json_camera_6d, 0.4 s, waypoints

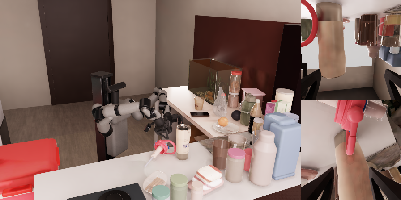R 103 206 1565, 51 79 36, 24 -53 82, 49. L 175 173 1725, 45 50 -74, 89 -15 44, 89. Base. Camera 878, 0 -94 -34
{"right": {"position": [0.103, 0.206, 1.565], "rotation": [-0.829, 0.326, 0.455, 0.240, -0.526, 0.816], "gripper": 0.049}, "left": {"position": [0.175, 0.173, 1.725], "rotation": [-0.105, 0.852, 0.513, 0.887, -0.152, 0.435], "gripper": 0.089}, "base": [0.000, 0.000, 0.000]}

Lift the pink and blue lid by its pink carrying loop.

{"right": {"position": [0.112, 0.230, 1.580], "rotation": [-0.794, 0.290, 0.534, 0.340, -0.517, 0.786], "gripper": 0.050}, "left": {"position": [0.175, 0.172, 1.725], "rotation": [-0.106, 0.852, 0.513, 0.887, -0.152, 0.435], "gripper": 0.089}, "base": [0.000, 0.000, 0.000]}
